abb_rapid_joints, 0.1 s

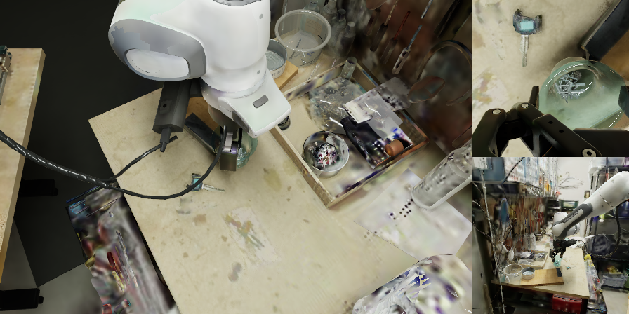R joints -6 20 -4 -112 2 135 0, 611 -102 67, 1 1 -100, 20 98 1, 83. Camera 583 -431 673, 4 45 -89, 100 -7 1
MoveAbsJ [-6.3,19.9,-3.5,-112.1,2.2,134.8,-0.2], vmax, fine, tool0;
g_MoveTo 82.7;

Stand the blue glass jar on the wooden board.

MoveAbsJ [-4.1,14.8,-2.5,-115.6,0.8,133.4,4.0], vmax, fine, tool0;
g_MoveTo 42.5;
